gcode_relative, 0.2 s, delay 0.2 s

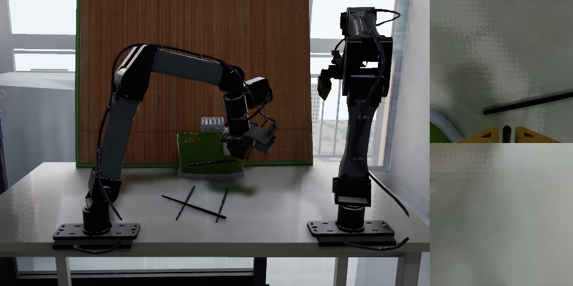R 272 -354 296, 44 2 -90, 0 -100 -2, 93. L 178 -62 140, 22 -18 -96, -79 54 -28, 5. Camera -950 37 483, 97 -1 -26, -2 -100 0

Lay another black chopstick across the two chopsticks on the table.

T2 G91 G1 X-3.7 Y-2.3 Z-23.7 A5.1 B0.7 C-0.5 S0.0
